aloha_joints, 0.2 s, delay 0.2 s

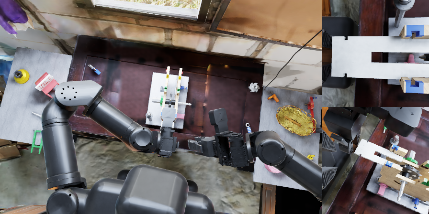R joints -96 -79 94 -143 -155 46 -45, 248 -114 290, 8 48 -87, 43 -81 -41, 24. L joints 89 157 67 -136 167 -27 75, 230 -10 156, 1 0 -100, 3 -100 0, 18. Camera 148 -8 1376, 19 3 -98, 16 -99 0
[1.556, 2.743, 1.171, -2.367, 2.909, -0.466, 1.313, 0.19, -1.679, -1.386, 1.633, -2.487, -2.698, 0.797, -0.784, 0.25]

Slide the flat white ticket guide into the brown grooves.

[1.536, 2.719, 1.188, -2.268, 2.938, -0.342, 1.298, 0.00, -1.679, -1.386, 1.633, -2.487, -2.698, 0.797, -0.784, 0.25]
